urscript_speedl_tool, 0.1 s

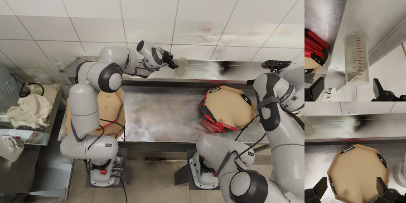R 574 767 513, 2 88 47, 100 0 -4, 88. L 187 966 832, 69 68 25, -35 1 94, 88. Camera 1284, 2 88 47, 100 -2 0

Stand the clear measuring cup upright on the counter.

speedl(in_tool([0.000, 0.000, 0.000, 0.00, 0.00, 0.00]), a=5) # right
rq_move(0) # right
speedl(in_tool([-0.010, 0.007, 0.025, -0.07, -0.09, -0.08]), a=5) # left
rq_move(1) # left
